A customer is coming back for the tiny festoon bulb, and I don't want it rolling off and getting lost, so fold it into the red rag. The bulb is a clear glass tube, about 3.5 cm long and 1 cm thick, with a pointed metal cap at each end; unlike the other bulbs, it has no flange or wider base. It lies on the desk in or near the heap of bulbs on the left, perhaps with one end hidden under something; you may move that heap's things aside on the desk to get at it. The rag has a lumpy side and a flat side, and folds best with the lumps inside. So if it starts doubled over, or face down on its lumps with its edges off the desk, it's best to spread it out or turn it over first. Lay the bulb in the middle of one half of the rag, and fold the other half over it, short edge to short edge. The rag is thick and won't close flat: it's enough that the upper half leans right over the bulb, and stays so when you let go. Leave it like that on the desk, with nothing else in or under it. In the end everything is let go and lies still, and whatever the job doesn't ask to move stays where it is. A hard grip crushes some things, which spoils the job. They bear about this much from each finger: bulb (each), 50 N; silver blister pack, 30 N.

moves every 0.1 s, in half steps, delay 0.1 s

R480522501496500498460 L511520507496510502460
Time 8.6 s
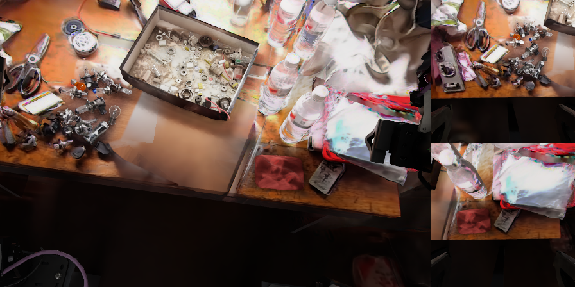C566 R597638308504588547599501488090 L421637330504588547599502488090

R462546503492498497460 L521538513490518505460
R446562502489498493460 L529554520487526509460
R466536500497504492470 L523540520492522507469
R470528502501508492479 L523540520495522508478
R468532506501510490494 L524540522495524508493
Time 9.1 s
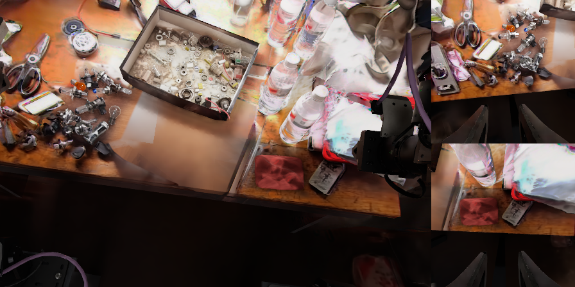C566 R588649308504592539600499493021 L424645332506592539597503478020

R454550505497506490500 L532550526491530511500
R468536504499506492500 L522540523493524509500
R474534506499510492500 L521542521493524509500
R471538510499510492500 L523542520493526509500
R455552509495506490500 L532552522491530509500
